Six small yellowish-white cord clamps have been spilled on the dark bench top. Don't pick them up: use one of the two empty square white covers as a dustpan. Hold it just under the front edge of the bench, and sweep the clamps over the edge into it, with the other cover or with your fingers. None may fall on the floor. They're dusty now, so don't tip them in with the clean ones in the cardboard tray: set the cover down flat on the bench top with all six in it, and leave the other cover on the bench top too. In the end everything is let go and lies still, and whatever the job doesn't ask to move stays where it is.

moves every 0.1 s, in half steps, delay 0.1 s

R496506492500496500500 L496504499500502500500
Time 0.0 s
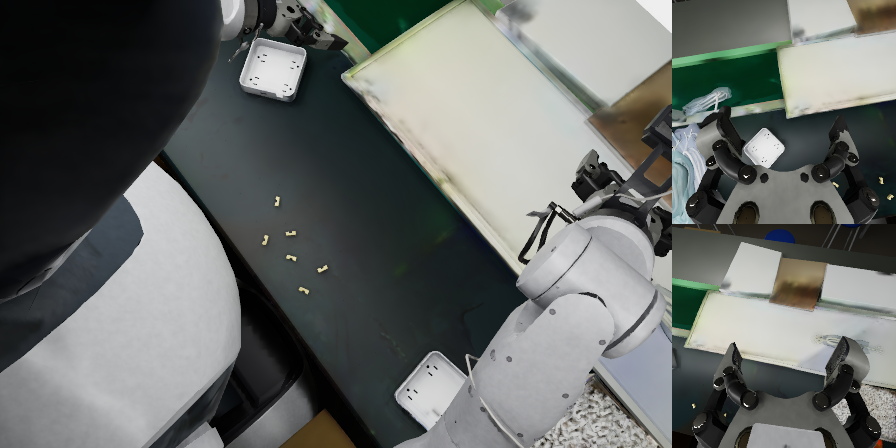C574 R591660304555558560574499433121e524673215 L499685385572557541548502412120e395682318

R490512486500492500500 L493506500499504502500
R484524470497484501492 L483514500501508503493
R479532459496478499492e496492417 L477520501501510503493
R474544439494474498487e486486389 L466530503499512504487
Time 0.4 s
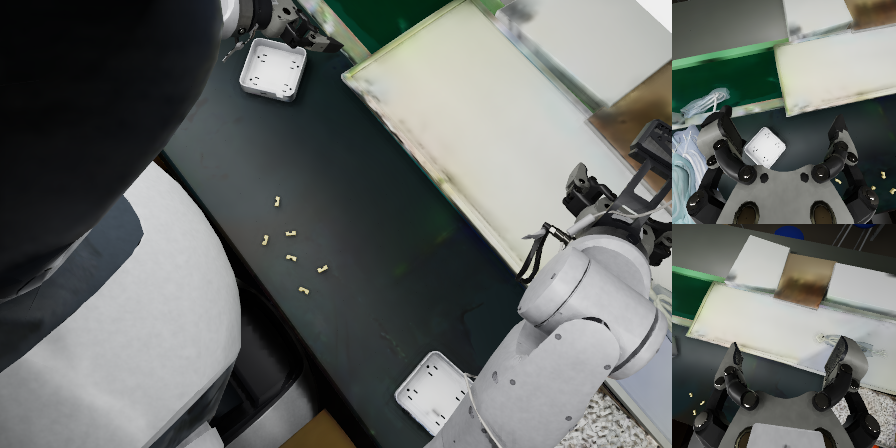C574 R588663302548558566581500441116e522674209 L498687385573557537544503410117e393682319

R469556425492468497491 L462534503498516506491
R461568415491462499485 L454540503497518508485
R456574409490458500489 L451542505498520506489
R456576405490456500484e456466397 L448542505500522507483
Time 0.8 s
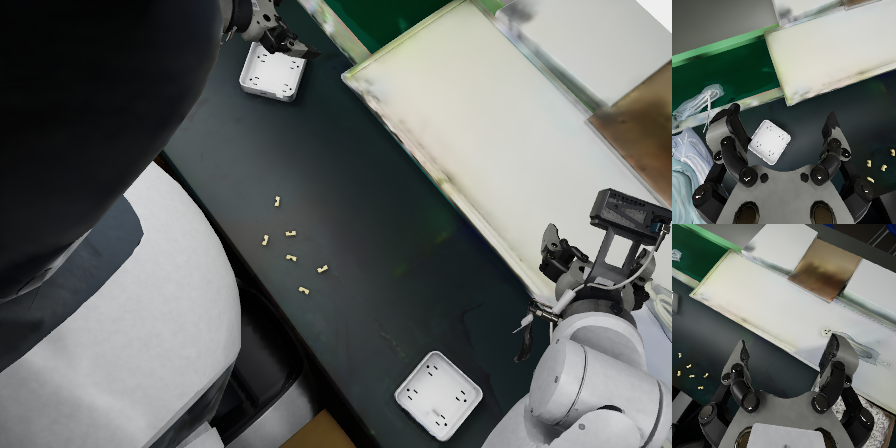C574 R580673289530560574594497465100e516672189 L491693384576560526531503405100e385680320

R456576405490458500489e460462410 L448544505499520509489
R457578403490458500484 L449544504497520508483
R455578406492458502489 L450544502497520508489
R455576406491458503483 L449544504500520507483
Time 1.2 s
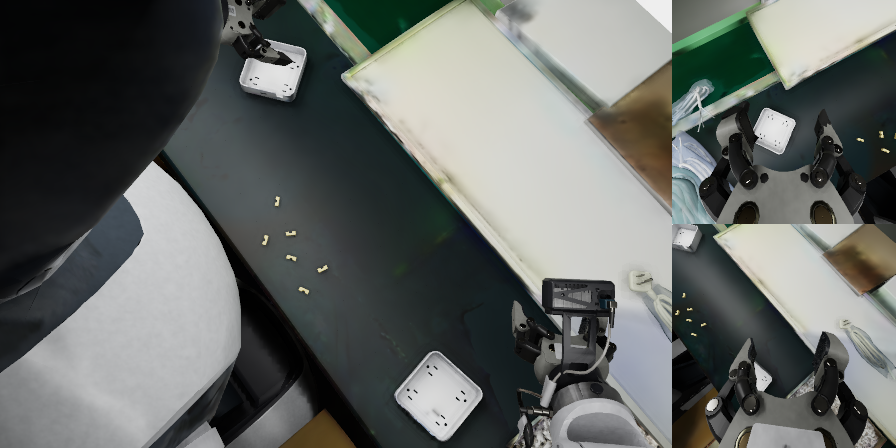C574 R570687271504564577600495499081e509664172 L481701384576564513515503401080e376676324

R453574410491458503488e530360407 L449542504498522506489
R454572411492458502483e573282404 L449542504497522508483
R439588395486444500489e593268435 L451542505499520509489e452456545
R420602380482432502484e598292477 L452542503498520506484e451450551
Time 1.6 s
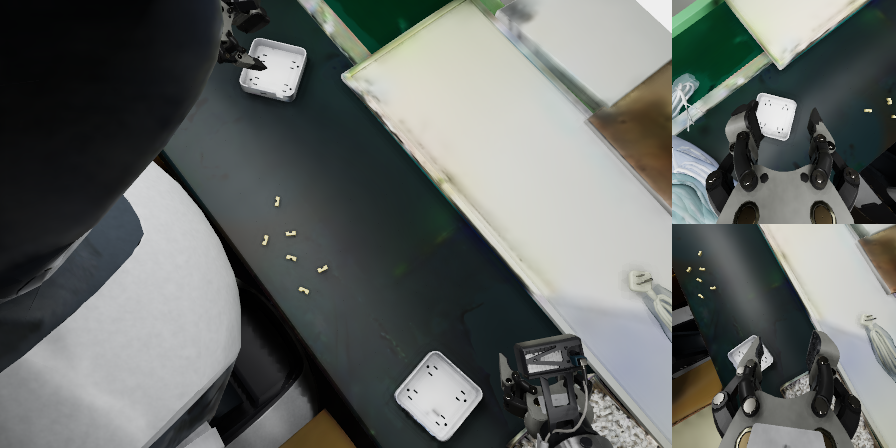C574 R564697258489565575598494520060e510649161 L472709384575567500498502400061e370671328

R407608371483422503489e595334509 L448548498499522509489
R401606372484420506485e594370533 L451544498499520509485
R400602371484422509491e596392551 L458538498497520508490e477462540
R407590381485430511490e587416560 L466530501498516506489e477456545
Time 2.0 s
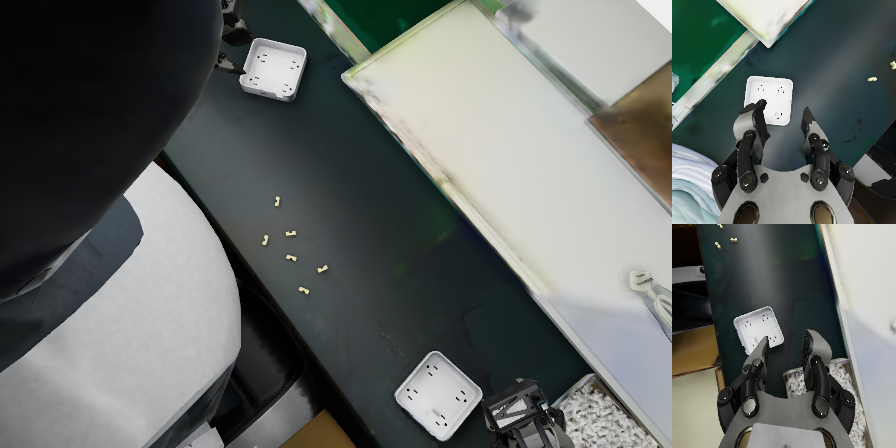C574 R556710244471570566588492547042e521627159 L463717384571570489483501401043e363664335

R425572398486444510494e578436563 L467530499500514507494
R458546435487468505494 L478522497499508504495
R482524466492484502500 L487514498499504502500e488468528
R493510485497494501500 L494506498e488470528
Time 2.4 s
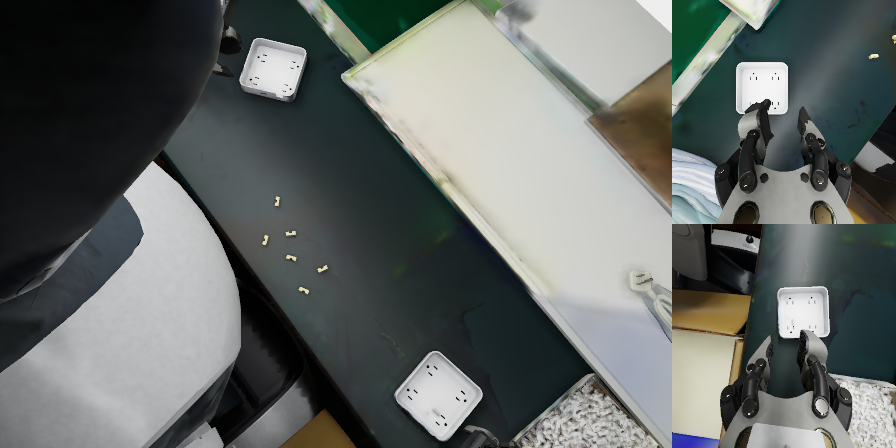C574 R545722228450572549569499572033e533617167 L458721385568571483476500403034e361659341

R496506492 L491508496
L498504496
hold
hold
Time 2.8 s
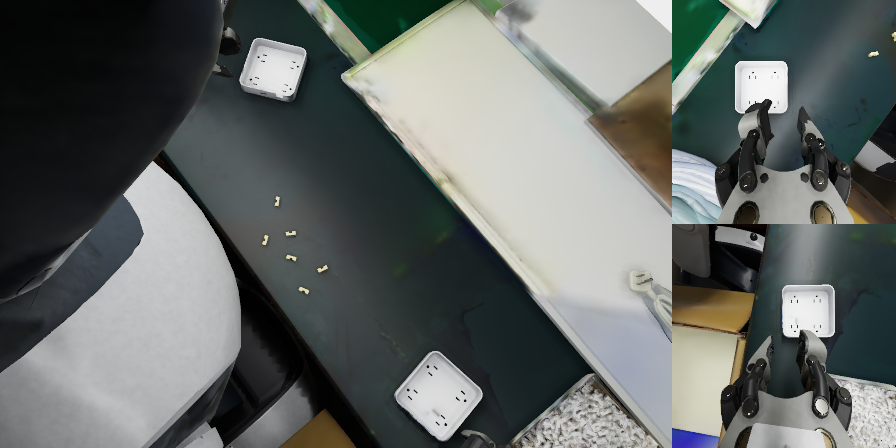C574 R544723227449572547568500573032e534616169 L457722384567572482475500403033e359656344

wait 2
R491508506 L509508497
R484516513 L520514492
R465528527 L541526487e518498530
R452538535 L555538484e529500539
R450542531 L547544481499504502500
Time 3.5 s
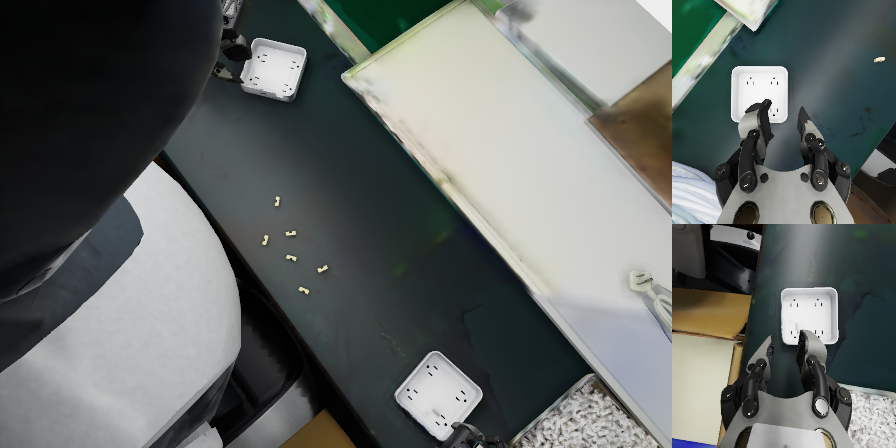C574 R540727231451572548569499572032e536617171 L463726383568572483476500403033e362657346

R459542525 L542542485
R473540515 L530536491
R482538509 L519534496e519498522
R492530504e527506545 L510526500e510486528
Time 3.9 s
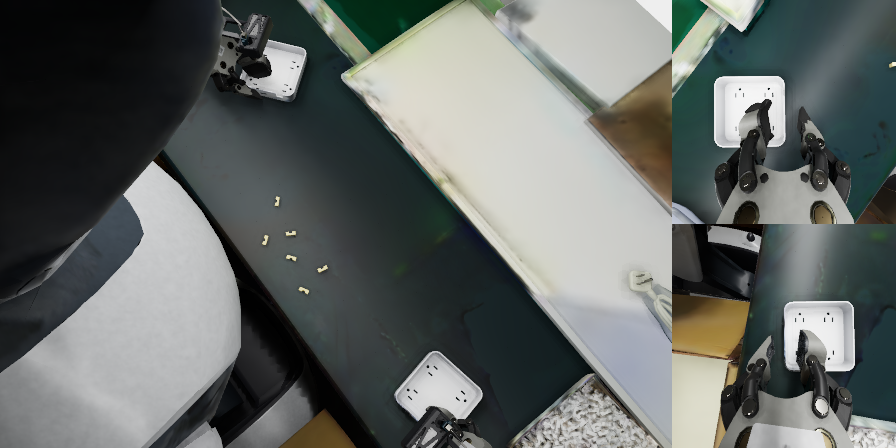C574 R534735235450572548569500573032e541618178 L470735380567572482474499403033e367660349

R494520501e522500542 L503520499
R497510498499498502468 L503508499500502500467
R500504500500498500468 L504500501500500500467
R500500500500500500480 L504498501500500500480
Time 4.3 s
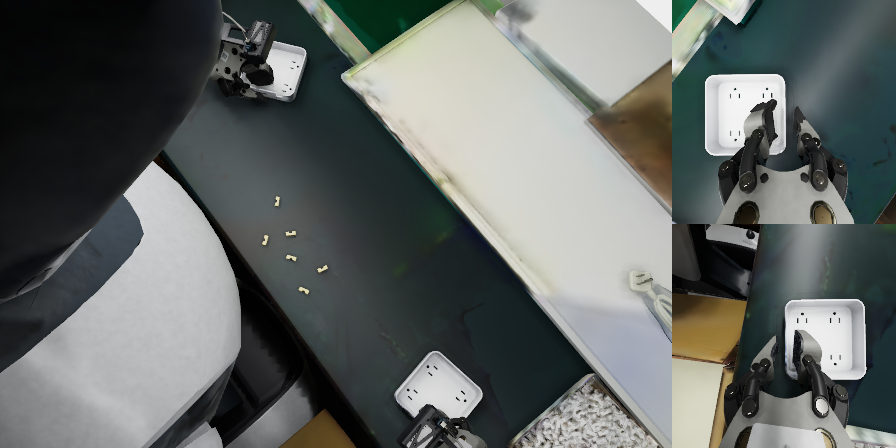C574 R533739236449572547568500573011e544619184 L470738380567572481474499404011e369659352

hold
hold
hold
R499490502 L502488501
R499480502 L500480500
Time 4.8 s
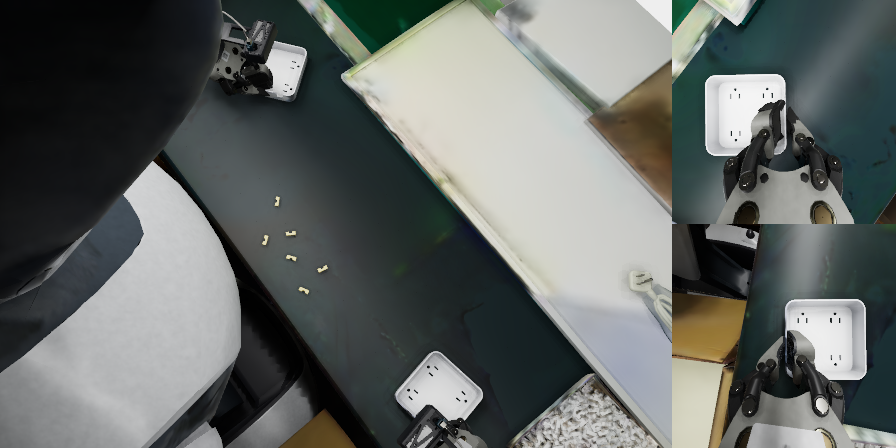C574 R533739235449572547568500573002e544619183 L471738380567572481474499404002e369658352

R501468503 L501468503e484468520
R503460502 L498462503e483462525
R504474505e493482488 L497476501
R504490505e502490501 L498494499
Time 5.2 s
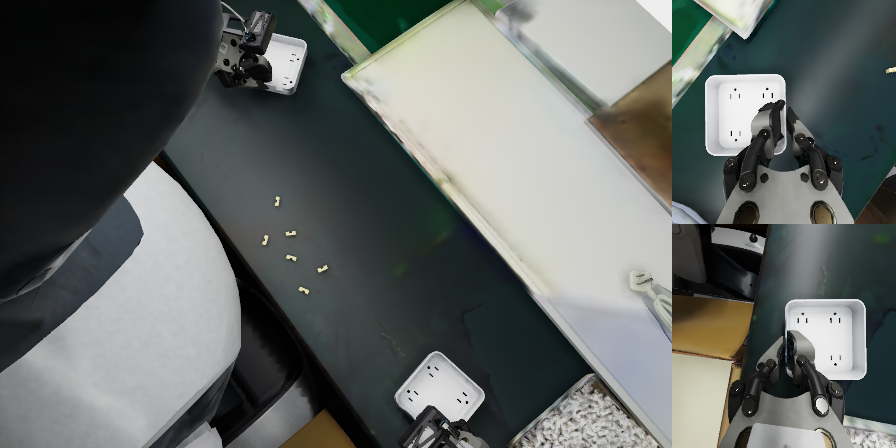C574 R533733235449572547568501573002e542616180 L471732380567572481474499404002e367654355

hold
hold
R501498503
R501498503
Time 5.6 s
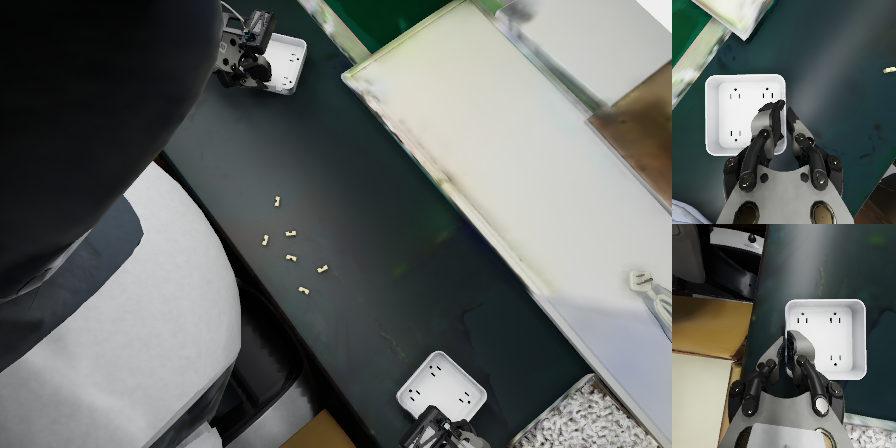C574 R533733235449572547568500573002e542615180 L471732380567572481473499404002e366653355

hold
hold
R484500501 L496500492500502500499
R468500500 L491500484500506500499
R435500499500504500499 L482500466500514500499
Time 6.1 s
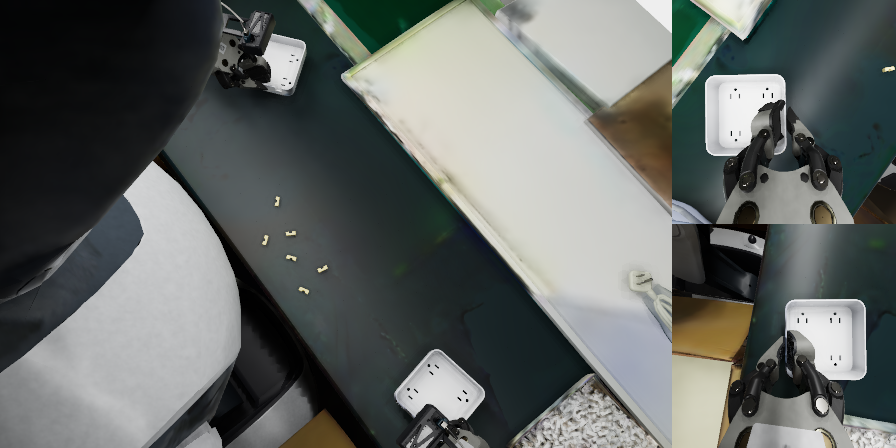C574 R531733236449572547568500573002e541615178 L470732379567572480473499404002e366653355

R411500499500508500499 L475500451500520500499
R388498501501510503499 L469504442500524500499e483462518
R383498505503510502499 L467504439500526500499e485458521
R379498507503510502499 L463506434501526503499
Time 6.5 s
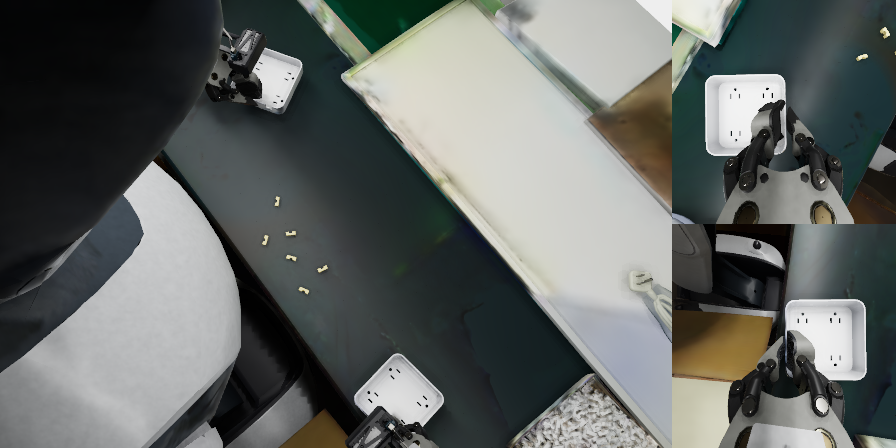C574 R513733235452573549572500570002e535616170 L466731370564571471459500409002e363648357

R378498504502508501499 L464506432499526502499
R376498500501508503499 L464504432499526502499
R376498497499508504499 L463504434499526502499e496468517
R381506496499508504499 L464504432497526501499e499468519
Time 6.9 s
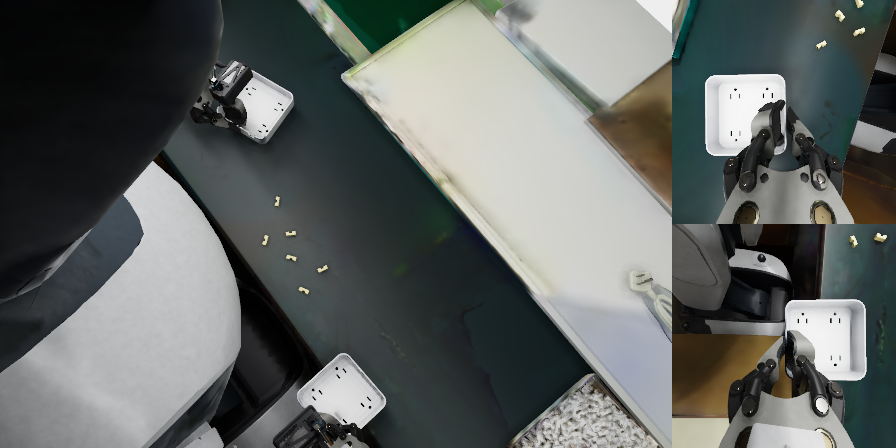C574 R490734235456573552575499566002e529619164 L459732357557572461443500418002e361643359

R391512500501508503499 L463506434499526502499
R421534502501508503499 L468504437500524500499
R448552505499508504499 L468502437500524500499
R486570510500508500499e413576479 L472506442499522502499
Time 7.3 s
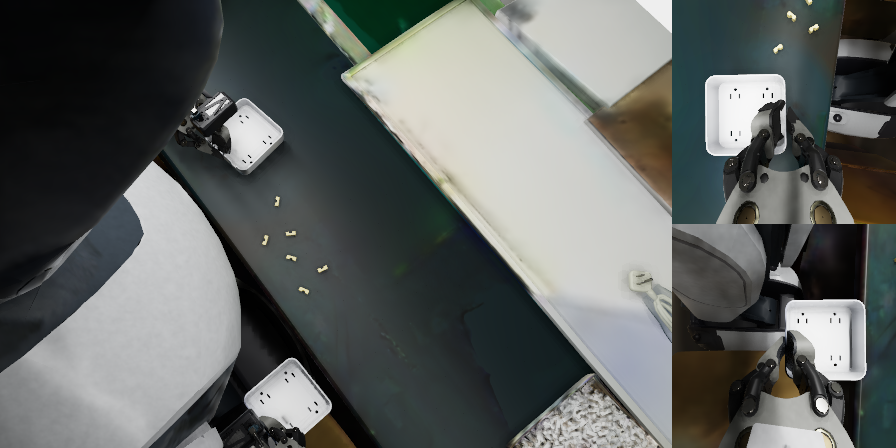C574 R471738234456572553577500564002e514630155 L452733344549572451430500429002e361638361

R503574514e436574498 L478508446497518501499
R516558523 L486510457498514499499e509498508
R522540532 L490510464498510499499e510498510
R526518540 L493508478500508500499
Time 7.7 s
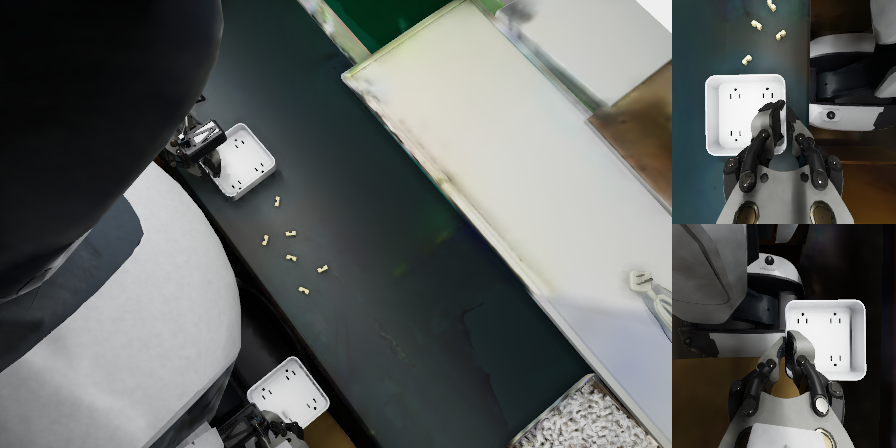C574 R471751237457572554578500562002e502642153 L449734335543572445422500438002e361638362

R528506541 L497504483
R525502531 L500502490
R517502521 L499502494
R509502508
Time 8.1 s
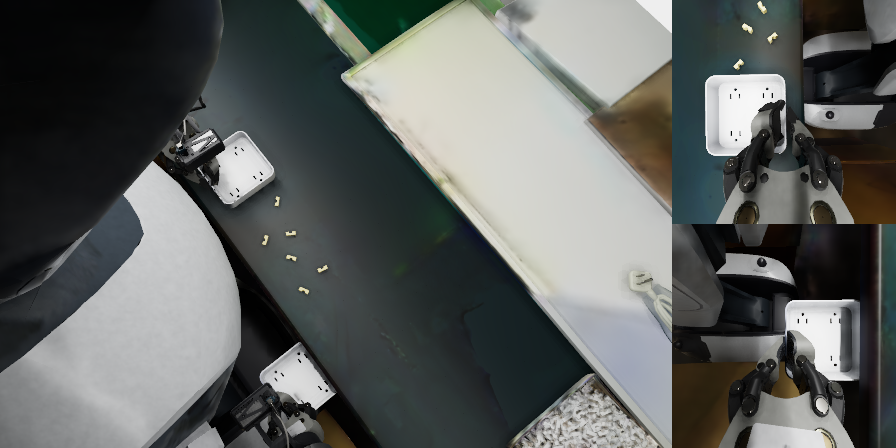C574 R476752244457572555579500562002e500648155 L448735332542572445420500440002e362638362

R503502502 Le505496506
Le505496506
hold
hold
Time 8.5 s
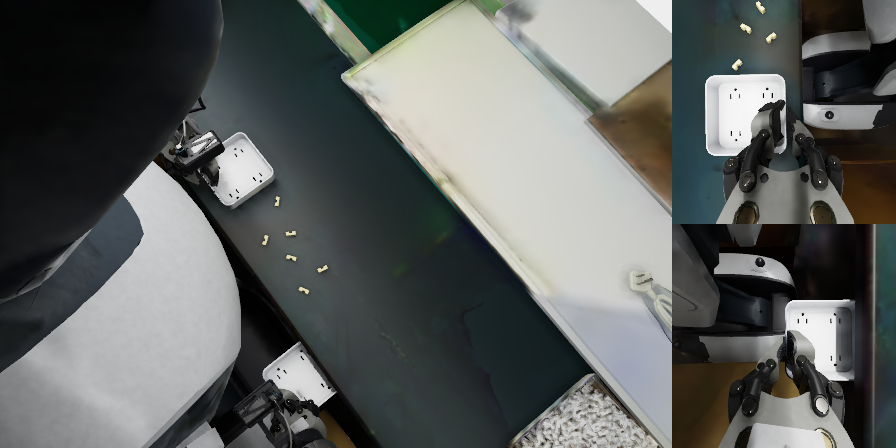C574 R477752244458572555579499562002e500648155 L448735332542572444420500440002e362638363

hold
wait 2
L502504497
L503508495
L511514483
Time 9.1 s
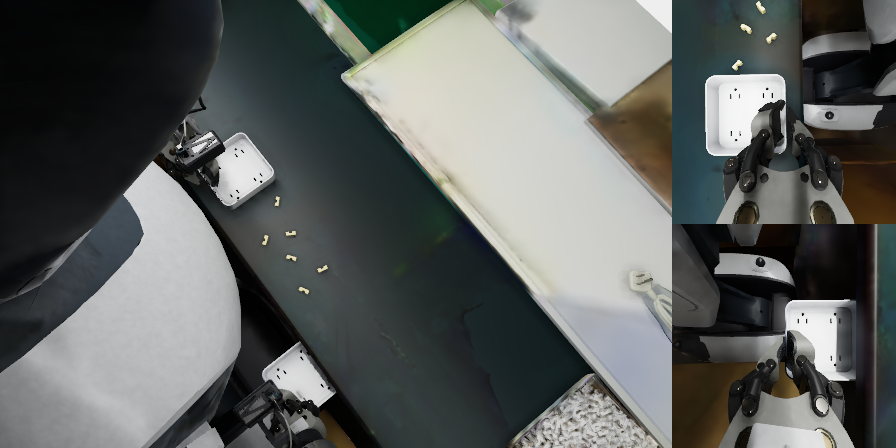C574 R477752244457572555579500562002e499649155 L448736332542572444420500440002e362639362

L518516474
L532510457
L541504448
L547500438e520540489
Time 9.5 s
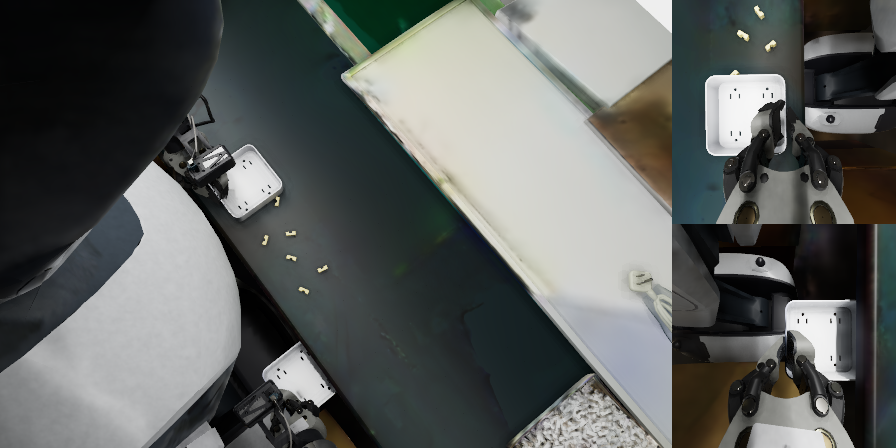C574 R477752244457572555579500562002e499649155 L453738326542572445420500440002e363645360

L547498435e524540490
L545498434
L547498435
L547498435
